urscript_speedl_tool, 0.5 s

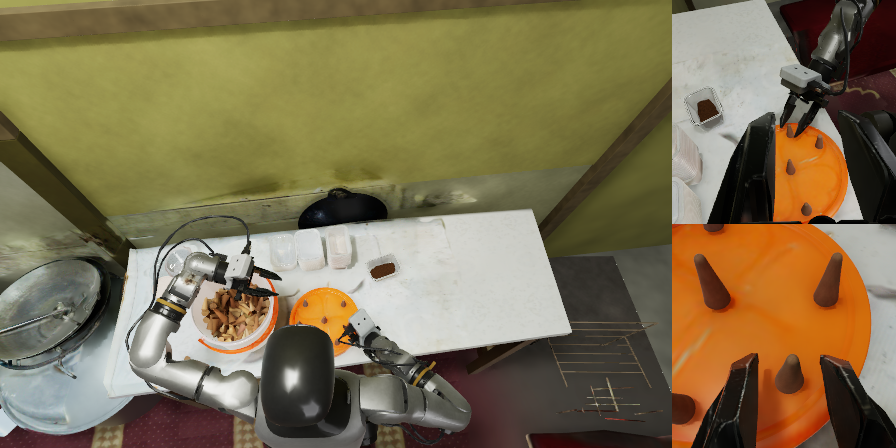R 38 1067 313, -51 61 61, 77 1 64, 31. L -138 802 320, 93 36 -11, -15 6 -99, 30. Camera 1114, 0 86 52, 100 0 0

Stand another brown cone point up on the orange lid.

speedl(in_tool([0.078, -0.004, -0.105, 0.00, 0.00, 0.00]), a=5) # right
rq_move(157) # right
speedl(in_tool([0.000, 0.000, 0.000, 0.00, 0.00, 0.00]), a=5) # left
rq_move(158) # left
